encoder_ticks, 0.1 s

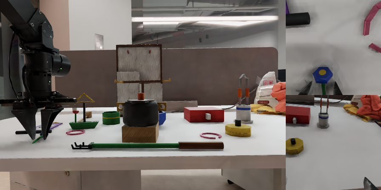R joints 0 2 0 -11 7 -2, 239 -324 123, 96 -13 -25, -12 -99 7, 87. L joints -7 119 86 -55 -1 -11, 382 246 16, -1 0 -100, 4 -100 0, 24. Camera -32 -14 118, 100 3 -3, 3 -100 -2
2048,2069,2053,1923,2132,2022,87,1971,3401,3026,1418,2031,1925,24

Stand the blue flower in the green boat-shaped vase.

2048,2069,2053,1923,2132,2022,87,1971,3404,3023,1425,2031,1926,25
